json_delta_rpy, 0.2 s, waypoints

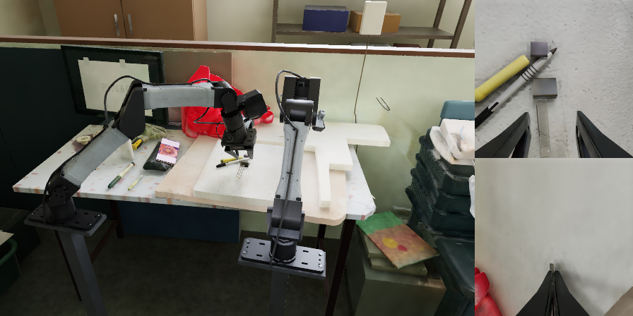R 578 -289 65, 53 8 -85, -80 -30 -52, 2. L 310 -145 101, 36 -15 -92, -1 -99 15, 44. Camera -603 -332 630, 84 19 -50, 23 -97 1

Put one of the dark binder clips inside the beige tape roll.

{"right": {"position": {"x": -0.1, "y": 0.0, "z": 0.0}, "grip": 0.00}, "left": {"position": {"x": 6.5, "y": 6.3, "z": -24.4}, "rotation": {"roll": 1.4, "pitch": 0.8, "yaw": 1.1}}}
